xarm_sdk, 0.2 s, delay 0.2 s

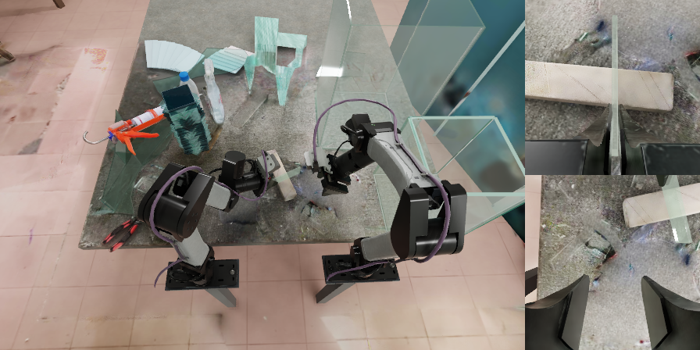R 219 -132 128, -3 65 -76, 99 10 4, 55. L 282 5 46, 38 -84 -39, -91 -41 -2, 5. Camera -169 43 868, 50 0 -87, -4 -100 -2
right.set_servo_cartesian([219.1, -132.0, 127.6, 176.9, -40.6, 97.6])
right.set_gripper_position(533)
left.set_servo_cartesian([281.5, 4.8, 45.7, -177.5, -67.1, -68.1])
left.set_gripper_position(47)

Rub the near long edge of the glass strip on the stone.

right.set_servo_cartesian([218.9, -132.0, 127.6, 176.9, -40.6, 97.6])
right.set_gripper_position(532)
left.set_servo_cartesian([236.1, 0.8, 29.6, -190.4, -62.5, -56.5])
left.set_gripper_position(0)
